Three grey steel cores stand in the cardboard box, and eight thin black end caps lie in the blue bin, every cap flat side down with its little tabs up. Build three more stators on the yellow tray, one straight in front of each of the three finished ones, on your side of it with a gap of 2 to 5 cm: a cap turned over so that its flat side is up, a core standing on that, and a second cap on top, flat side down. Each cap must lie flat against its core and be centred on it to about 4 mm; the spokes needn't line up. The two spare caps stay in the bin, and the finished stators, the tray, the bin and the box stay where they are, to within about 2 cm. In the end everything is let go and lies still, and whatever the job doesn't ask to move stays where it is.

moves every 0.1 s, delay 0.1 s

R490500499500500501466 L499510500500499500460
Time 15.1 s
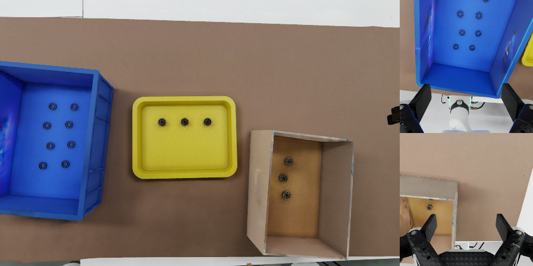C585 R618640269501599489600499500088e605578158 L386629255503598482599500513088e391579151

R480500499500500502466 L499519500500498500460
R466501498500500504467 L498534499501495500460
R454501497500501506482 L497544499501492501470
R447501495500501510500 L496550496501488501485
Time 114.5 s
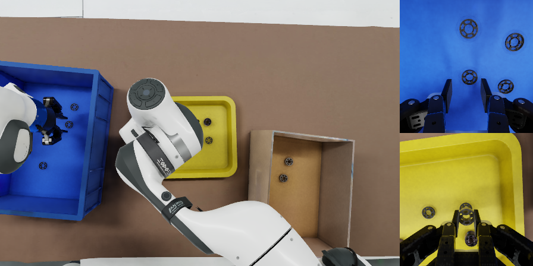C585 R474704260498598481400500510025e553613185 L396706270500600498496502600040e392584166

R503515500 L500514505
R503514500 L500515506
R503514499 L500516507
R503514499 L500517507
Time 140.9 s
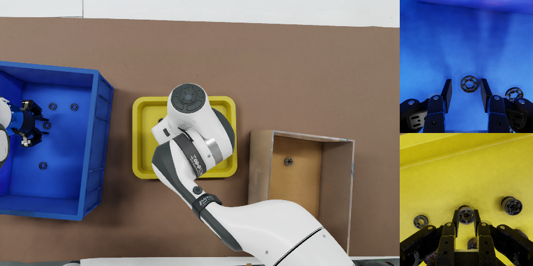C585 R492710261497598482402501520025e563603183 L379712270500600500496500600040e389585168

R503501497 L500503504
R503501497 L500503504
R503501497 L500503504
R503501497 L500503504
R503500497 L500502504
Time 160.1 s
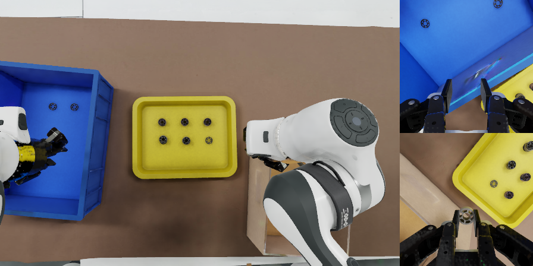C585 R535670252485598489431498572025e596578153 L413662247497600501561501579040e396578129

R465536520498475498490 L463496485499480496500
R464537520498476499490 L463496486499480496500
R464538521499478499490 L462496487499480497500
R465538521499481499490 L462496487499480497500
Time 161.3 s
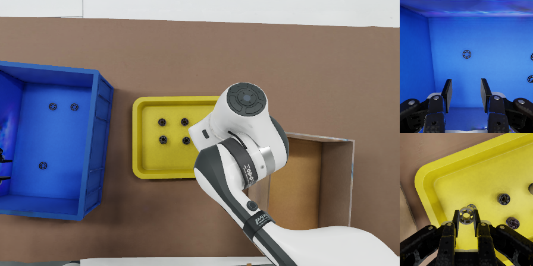C585 R513694258494598482405500531025e578588173 L378672238499600500505500600040e396578122

R494515510 L499547504499492499500
R495516510 L499547506499495499500
R496516510 L499545507499497499500
R497514509 L500532507
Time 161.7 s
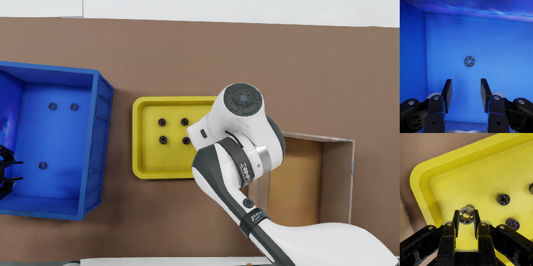C585 R513697258494598482405500531025e577589174 L377688236499600501497499600040e395578125

R497515509 L501527507
R497515508 L501523508
R497513508 L501516508
R497512507 L501515508
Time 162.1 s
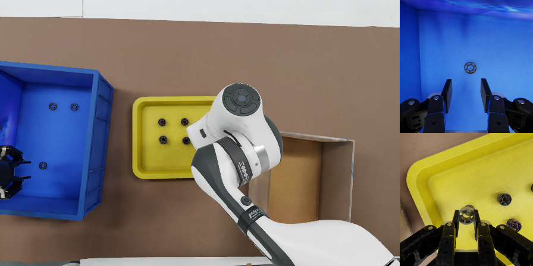C585 R512698259494598482405500531025e577590175 L377695236499600500496500600040e395578129

R497510507 L501514508
R497509507 L502513508
R497508507 L502513508
R498508507 L502512508
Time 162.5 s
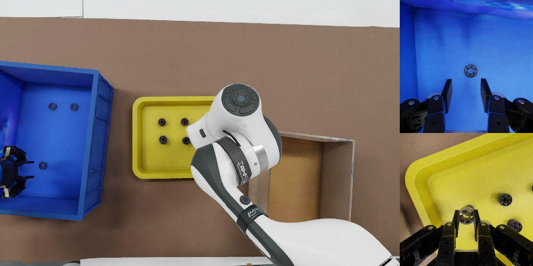C585 R512699259494598482405500531025e576590175 L377699236499600500496500600040e394578132

R498508507 L501511508
R498508507 L501511508
R498506507 L501511508
R498505507 L501512508
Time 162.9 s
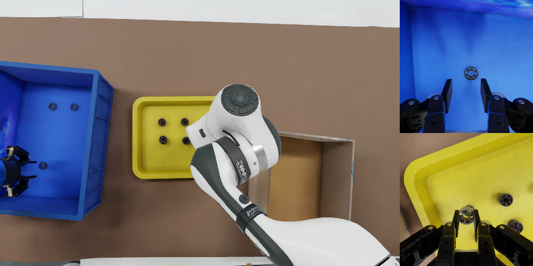C585 R512700259494598482405500531025e576591176 L377702236499600500496499600040e394578133

R498504506 L501512508
R499503505 L501509508
R499503504 L501506508
R500502503 L501503508
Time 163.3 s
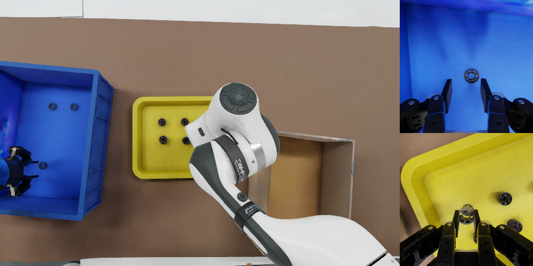C585 R512701260494598482405500531025e575591176 L377704236500600500496500600040e394578135

R500502502 L501502508
R501501502 L502501508
L501501508
R502500501 L501500507
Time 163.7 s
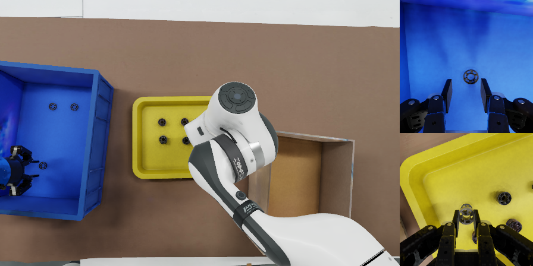C585 R511701260494598482405500531025e575592177 L377705237499600500497500600040e394578136

L501499506
R502501501 L501499505
R502501501 L501498504
R502501501 L501498504
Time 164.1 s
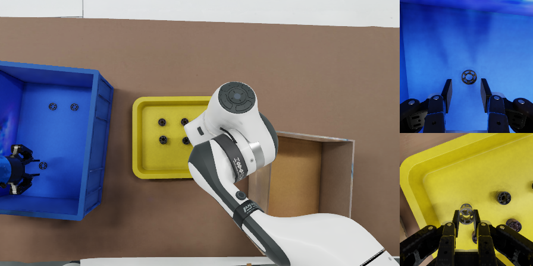C585 R511701260494598482405500531025e575592177 L377705237499600500497500600040e394578137

R502500501 L501498504
L501498504
L501499504
L501499503
L501500502
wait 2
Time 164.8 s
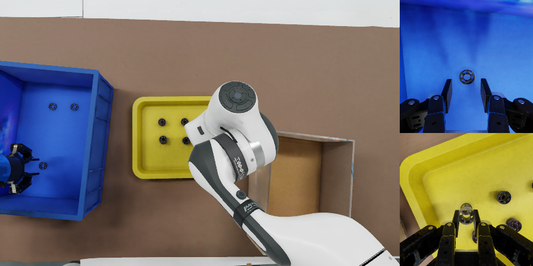C585 R511701260494598482405500531025e575592177 L377705238499600500497500600040e394578137

hold
L502499501
hold
hold
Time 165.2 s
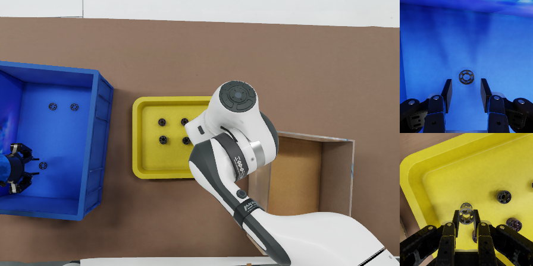C585 R511701261494598482405500531025e575592177 L377705238499600500497500600040e393578138

hold
hold
hold
hold
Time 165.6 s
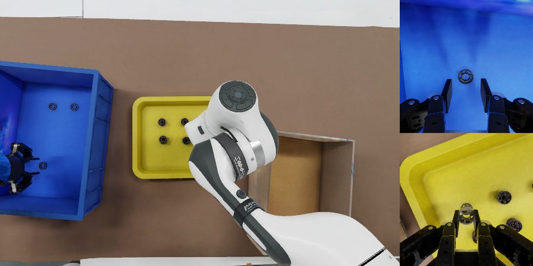C585 R512701260494598482405500531025e575592177 L377705239499600500496499600040e393578138

hold
hold
hold
hold
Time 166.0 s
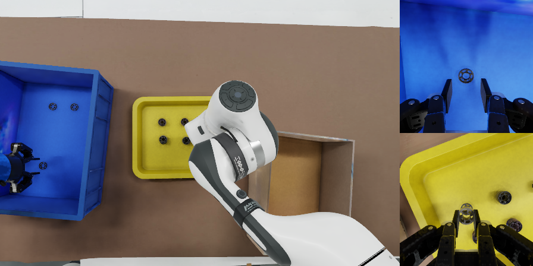C585 R512701260494598482405500531025e575592177 L377705238500600500496500600040e393578138

hold
R500505500 L500504499
R500510500 L500507499
R500512499 L500510499
R500514500 L500511499
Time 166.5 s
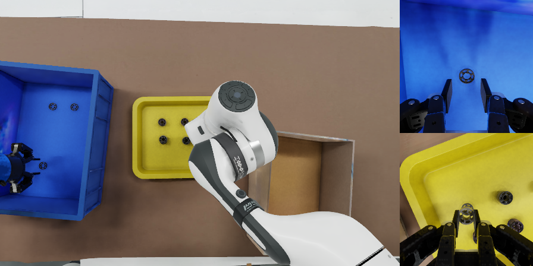C585 R512702260495598481405501530025e575592178 L378706238500600499496501600040e393578139

R500513500 L500512500
R499511501 L499511501
R499511502 L499511501
R499510501 L499512500
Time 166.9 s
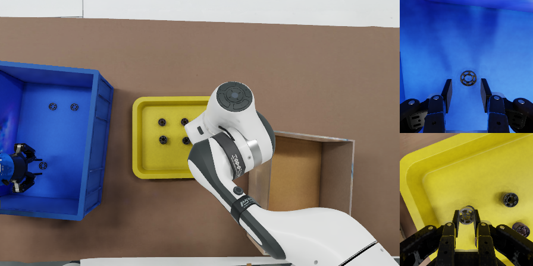C585 R512705260496598480405502530025e574593178 L378708238500600498496502600040e393578140

R499511501 L499512500
R499511501 L499512499
R499511500 L499510499
R500511500 L499507498
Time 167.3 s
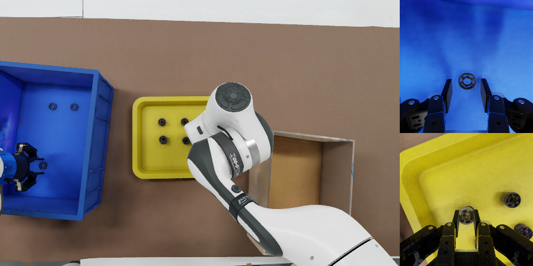C585 R512708260496598480405502530025e574594179 L378711238501600498496502600040e392578143

R500509499 L499506499
R500506499 L499505500
R499505500 L499505500
R499505500 L499504500
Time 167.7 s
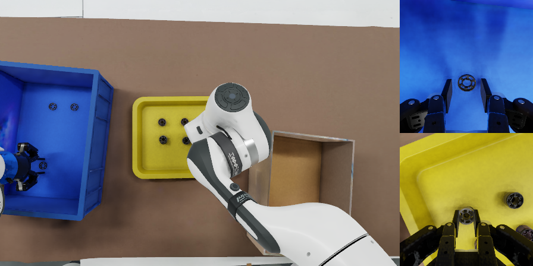C585 R512709260496598480405502530025e573595180 L378711238501600498496502600040e392578143

R499505500 L499504500
R499504500 L499503499
R499504500 L498503499
R499503500 L498503499
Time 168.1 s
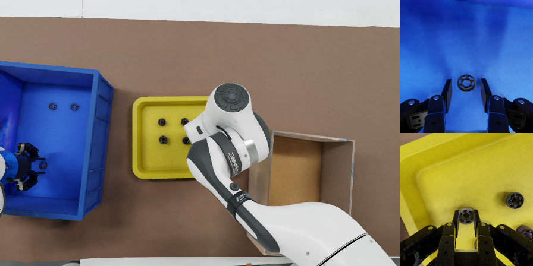C585 R512709260496598480405502530025e573595180 L378711238501600498496502600040e392578144

R499503500 L498503499
R499503500 L499503499
R500503499 L499503499
R501502498 L499503499
R501501498 L499502499
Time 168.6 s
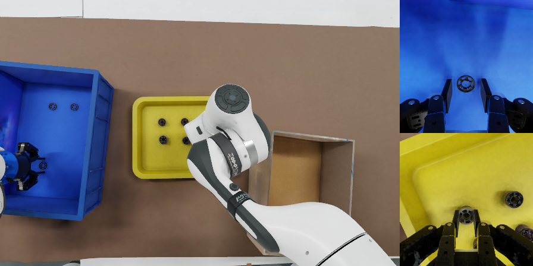C585 R512710261495598482405501530025e573595180 L378712239500600498496502600040e392578144

R500499498 L499502499
R500497498 L499502499
R500497498 L499502499
R500497498 L499502498
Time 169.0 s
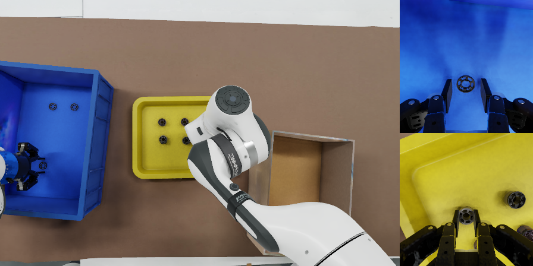C585 R512711261495598482405501530025e573595180 L378712239500600499496501600040e392578144

R500497498 L499502498
R500497498 L499501498
R500497498
R500497498
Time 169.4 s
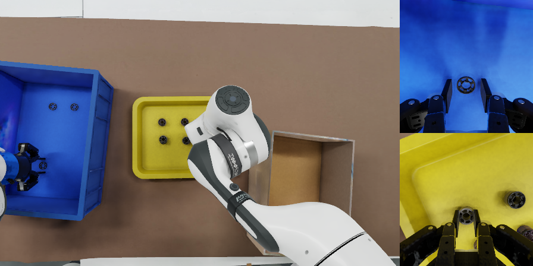C585 R512711261495598482405501530025e573595180 L377712238500600499496501600040e392578144

R500497498
R500497498500500501519 L500500499501500500460
R499498499500500501519 L500500499501500500460
R499499499500500501519 L500499499500500500462
R499500499499500501513 L500499498500500500477
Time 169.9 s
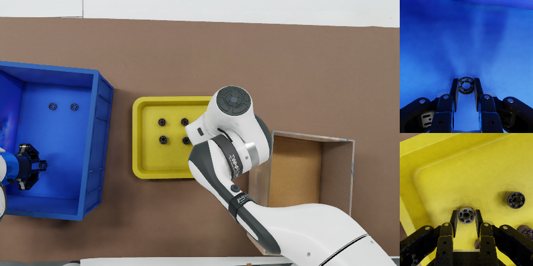C585 R512710261495598482405500530043e574594180 L377713239500600500496500600023e392578144

L500499498500500500477
L500499498500500500477
L500499498
R498501499 L500499498
R498501499 L500499498
R498501499 L500499498
L500499498
R500491500 L500489498
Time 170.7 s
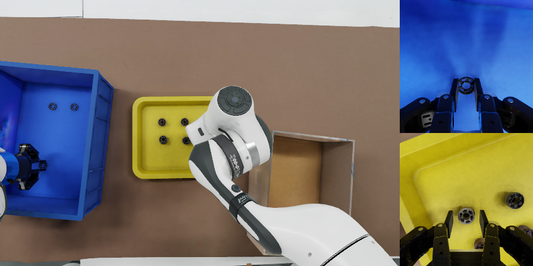C585 R512710260494598482405500530044e574594179 L377713239500600500496500600023e392578143

R500481500 L500480498
R509464502500501499500 L501458498
R517449503500502499500 L502439498
R528439506500506499500 L503422500500502500490
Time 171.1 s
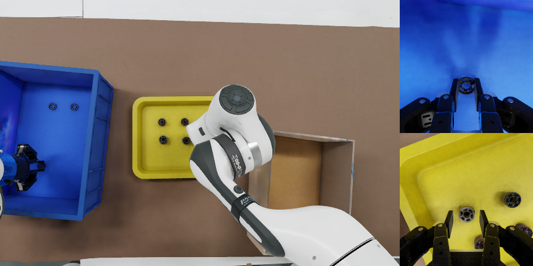C585 R513704260493598482405499531044e576592178 L377707238500600500496500600023e393578138

R536435508500510499500 L505413501500503500490
R542437509500517498500 L507411501500506499490
R543440509500522498500 L509412501500508499490
R542443508500525497500 L515419503500511499490
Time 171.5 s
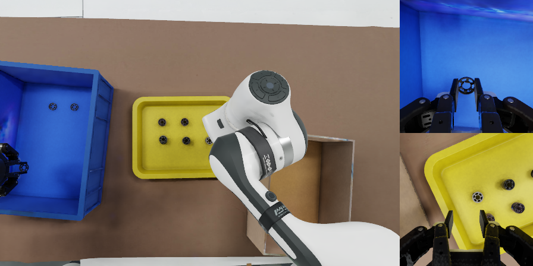C585 R522688263491598482408498538044e582587173 L378685238499600500498500600023e396578127

R541445506499526498500 L522426504499512498490
R538451505499522498500 L530446506499513498490
R536455505499518498500 L535463507498514498490
R530463505499514498500 L534478507498513498490
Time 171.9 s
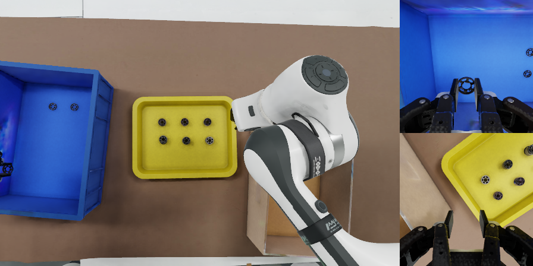C585 R534672266488598485418498557044e589583167 L383665239498600502508499600023e398579120

R531468506499511498500 L538487507498515498490
R534471508499508498500 L543491508498516498490
R540475509499506498500 L547494509498518498490
R544477511499505498500 L550495510498519498490
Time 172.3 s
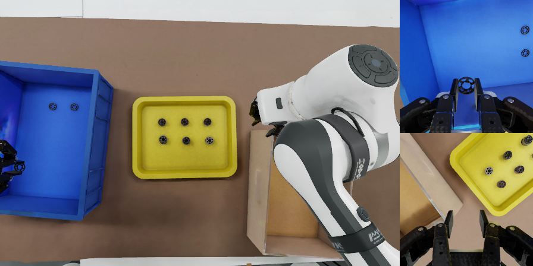C585 R545662267486598486423498564044e593581164 L395662240498600502524498597023e398579120

R547481511499503498500 L551496511497519498490
R548484511 L551496513497519498490
R543487510 L551497514497519498490
R537489508 L552497514497519498490
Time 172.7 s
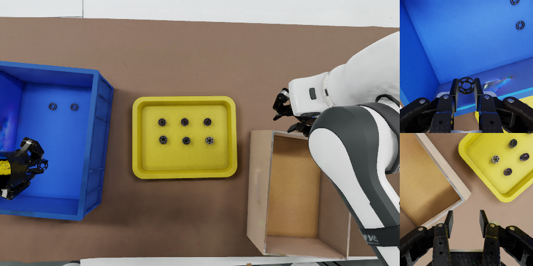C585 R556659270485598485424498565044e595580163 L407662241498600503539499592023e398579121

R529490507500500497500 L552497514497519498490
R523491505500500497500 L552497515497519498490
R519492504500500497500 L552497515497519498490
R518492504500500497500 L553497515497519498490
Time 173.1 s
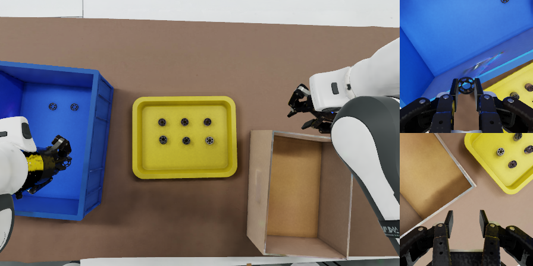C585 R563657272485598485424498565044e596580164 L421662243498600502555499584023e398578125

R517493504500500496500 L553498515497519498490
R517493504500500496500 L553499515497519498490
R517493504500500496500 L553501515497519498490
R518493504500500496500 L552504515497520498490
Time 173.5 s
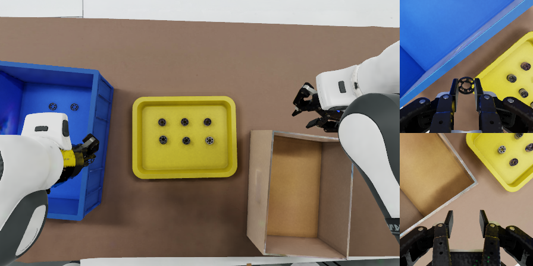C585 R566656272484598486424497565044e597580164 L437662246499600502570500571023e399578132

R519493504500501496500 L552508516498520499490
R520493504499501496500 L551510516498519499490
R517494503499500496500 L550514517499519500490
R513494503499500496500 L548515518499519500490
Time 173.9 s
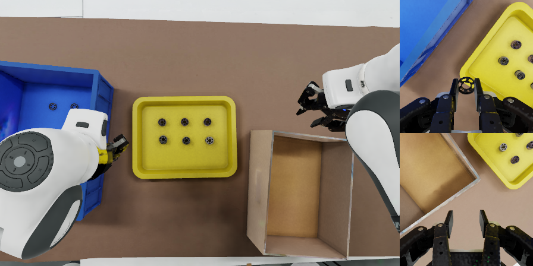C585 R569656273484598486425498566044e597580164 L451665247501600500582499557023e400578140

R510495503500500496500 L547517519500520501490
R509496503500500496500 L547518519500520501490
R509496503500500496500 L547518519500520501490
R509496503500500496500 L548518519500520501490
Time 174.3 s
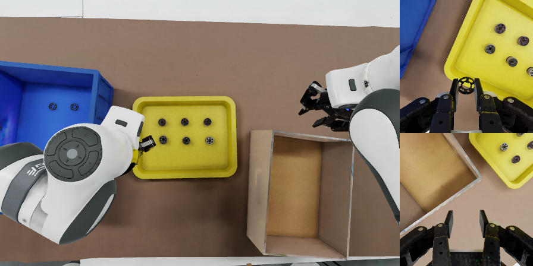C585 R569656273484598485424498565044e598580164 L464670249501600500591499542023e402580148

R509496503500500496500 L548518519500520501490
R509496503500500496500 L548519520500520501490
R509497503500500496500 L549519520500520501490
R506498502500500497500 L549520520500519501490
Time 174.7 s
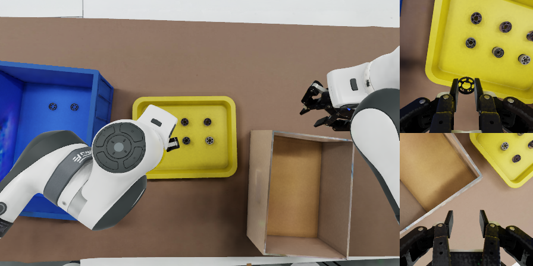C585 R570655273485598486424498565044e598580164 L475674251501600500596499527023e405582156

R503500502 L550520519501519501490
R501501501 L550521519501519501490
R501501501 L550521519501519501490
R501501501 L550521519500518501490
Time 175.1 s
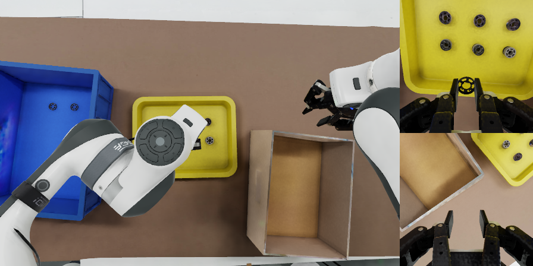C585 R571654273486598486424499565044e598580164 L489680253501600500600499507023e410587167

R501501501 L550522519500516501490
R501501501 L547523519500514501490
R501501501 L535518516500510502490
L529517515500508502490
